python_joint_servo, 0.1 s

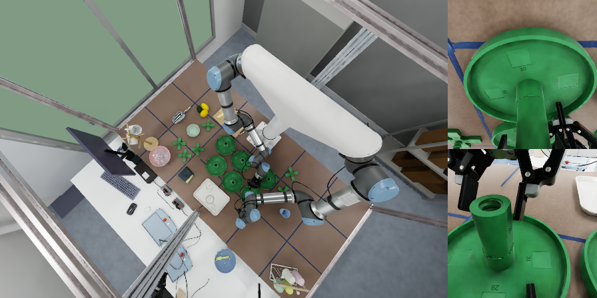R joints 11 -17 35 -43 53 61, 477 225 20, 72 19 -66, 25 -97 0, 0. L joints -52 -143 -57 -50 -147 -8, 527 284 96, -67 1 -74, -1 -100 0, 60. Camera 554 -51 1503, -13 -12 -98, -67 74 0
right.servo_j([0.197, -0.302, 0.611, -0.758, 0.924, 1.070])
right.gripper.move(0.000)
left.servo_j([-0.911, -2.492, -0.996, -0.876, -2.558, -0.142])
left.gripper.move(0.060)

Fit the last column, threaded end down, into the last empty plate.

right.servo_j([0.192, -0.362, 0.794, -0.885, 0.932, 1.101])
right.gripper.move(0.040)
left.servo_j([-0.939, -2.341, -1.302, -0.856, -2.526, -0.239])
left.gripper.move(0.087)
